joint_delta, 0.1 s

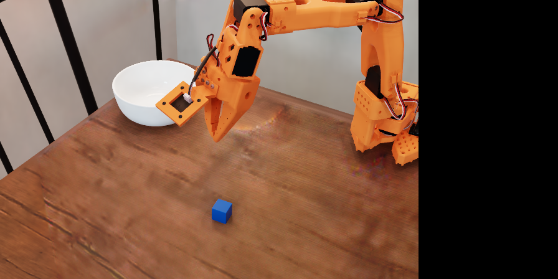R joints 42 11 -12 76 -61, 179 181 97, 17 17 -97, -95 30 -11, 0. Camera -97 634 485, 41 -68 -61, -86 -52 0

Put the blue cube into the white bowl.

R479534437555522513
